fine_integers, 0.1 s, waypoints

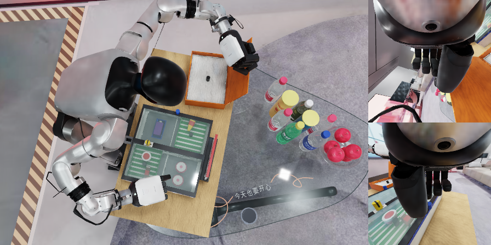R 125 -232 278, 2 25 -97, 88 45 13, 35, tips 6 87 208, -10 172 200, -14 78 131, -32 79 122, -52 87 116. L 415 243 407, 65 12 -75, -10 99 7, 1, tips -59 -112 197, -68 -150 183, -50 -79 119, -66 -79 108, -83 -83 96. Camera 234 -315 1457, -4 27 -96, 99 16 0
12454,-23197,27779,-15478,-25752,-3419,3501,625,8704,20757,-989,17186,19951,-1426,7826,13078,-3172,7947,12176,-5156,8721,11551,41474,24261,40728,-951,24161,1334,75,-5903,-11189,19655,-6796,-14965,18348,-4968,-7916,11910,-6561,-7855,10808,-8330,-8348,9584

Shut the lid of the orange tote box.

12482,-23195,27812,-15389,-25848,-3444,3709,620,8760,20773,-984,17012,19950,-1425,7826,13074,-3171,7946,12173,-5147,8715,11522,41382,24078,40276,-973,24309,1328,0,-5903,-11189,19655,-6796,-14965,18348,-4959,-7911,11894,-6557,-7853,10801,-8325,-8346,9576
